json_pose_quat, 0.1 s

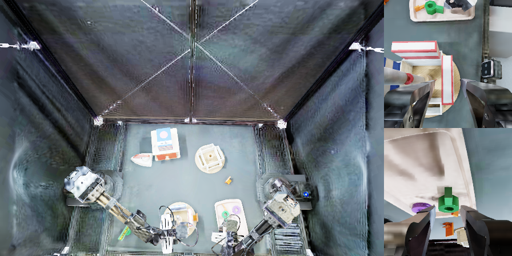R -182 -186 53, 63 -8 -77, 14 99 1, 30. L -209 53 129, 6 -50 -87, -99 -11 -1, 37. Camera -224 9 1256, 44 -1 -90, 1 -100 2
{"right": {"position": [-0.182, -0.186, 0.053], "rotation": [0.338, 0.066, 0.939, -0.019], "gripper": 0.030}, "left": {"position": [-0.209, 0.053, 0.129], "rotation": [0.169, 0.719, -0.645, 0.196], "gripper": 0.037}}

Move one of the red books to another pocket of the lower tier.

{"left": {"position": [-0.207, 0.049, 0.123], "rotation": [0.167, 0.719, -0.645, 0.199], "gripper": 0.038}}
